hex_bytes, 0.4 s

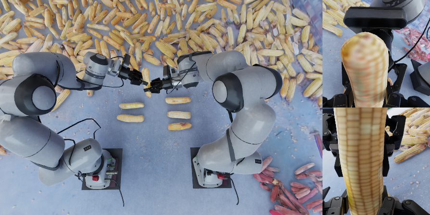R -98 932 442, -96 25 -10, 4 50 87, 44. L -94 888 465, 89 41 -20, 4 -50 -86, 47. Camera 1165, 0 95 32, 100 0 0

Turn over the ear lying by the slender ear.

7BA7B274F7BE7017C2F458027FE7067FE7F88001EE
